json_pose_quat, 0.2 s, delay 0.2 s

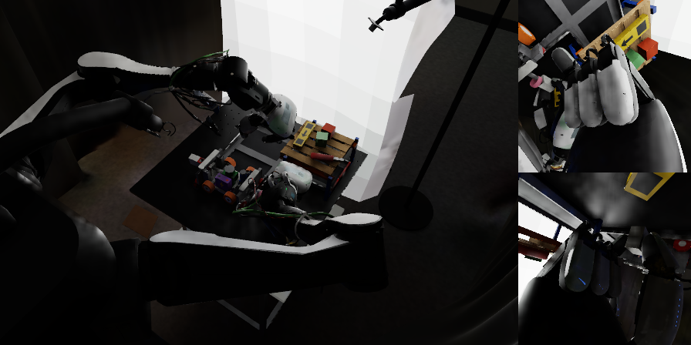R 389 -124 46, 3 72 -69, -100 2 -2, 17, tips 37 92 68, 37 50 73, 23 74 6, 39 72 -7, 54 70 -19. L 469 -26 150, -38 23 -90, 56 -71 -42, 41, tips 35 -107 75, 36 -41 78, 19 -74 13, 34 -73 -1, 49 -73 -14. Camera -164 -429 899, 55 34 -77, 53 -85 0
{"right": {"position": [0.389, -0.124, 0.046], "rotation": [0.287, -0.648, 0.654, 0.266], "gripper": 0.017, "thumb": [0.037, 0.092, 0.068], "index": [0.037, 0.050, 0.073], "middle": [0.023, 0.074, 0.006], "ring": [0.039, 0.072, -0.007], "little": [0.054, 0.070, -0.019]}, "left": {"position": [0.469, -0.026, 0.150], "rotation": [0.177, -0.914, -0.334, 0.144], "gripper": 0.041, "thumb": [0.035, -0.107, 0.075], "index": [0.036, -0.041, 0.078], "middle": [0.019, -0.074, 0.013], "ring": [0.034, -0.073, -0.001], "little": [0.049, -0.073, -0.014]}}

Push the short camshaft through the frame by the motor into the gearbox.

{"right": {"position": [0.388, -0.111, 0.046], "rotation": [0.307, -0.655, 0.645, 0.246], "gripper": 0.000, "thumb": [0.037, 0.093, 0.069], "index": [0.037, 0.049, 0.073]}, "left": {"position": [0.469, -0.026, 0.149], "rotation": [0.177, -0.914, -0.335, 0.145], "gripper": 0.047, "little": [0.048, -0.073, -0.014]}}
